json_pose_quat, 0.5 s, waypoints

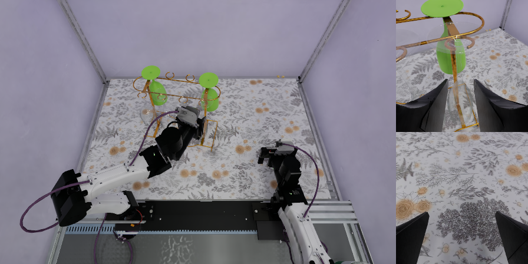R 246 -302 92, 97 -1 -23, 0 -100 5, 90. L 284 17 294, 88 -47 4, -46 -89 -2, 35. Camera -167 20 941, 51 0 -86, 0 -100 0
{"right": {"position": [0.246, -0.302, 0.092], "rotation": [0.019, 0.785, 0.018, 0.619], "gripper": 0.090}, "left": {"position": [0.284, 0.017, 0.294], "rotation": [0.167, 0.671, -0.172, 0.701], "gripper": 0.035}}

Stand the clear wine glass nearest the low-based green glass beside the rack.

{"left": {"position": [0.309, 0.008, 0.297], "rotation": [0.123, 0.673, -0.122, 0.719], "gripper": 0.034}}
